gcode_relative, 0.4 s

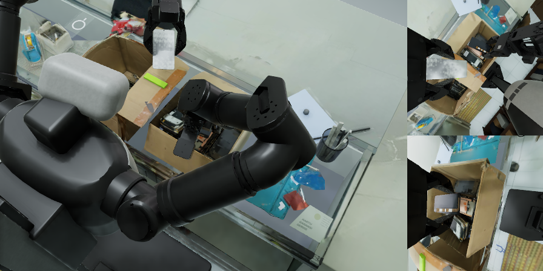R 372 -106 169, 32 16 -93, -22 97 9, 64. L 434 68 338, -28 -3 -96, -58 80 15, 62. Camera -163 -460 1216, 42 27 -87, 54 -84 0

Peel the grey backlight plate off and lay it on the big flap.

T1 G91 G1 X-0.1 Y0.7 Z0.4 A0.0 B0.0 C0.0 S51.9
T2 G91 G1 X25.3 Y-2.4 Z-64.6 A-12.4 B4.4 C17.3 S55.3
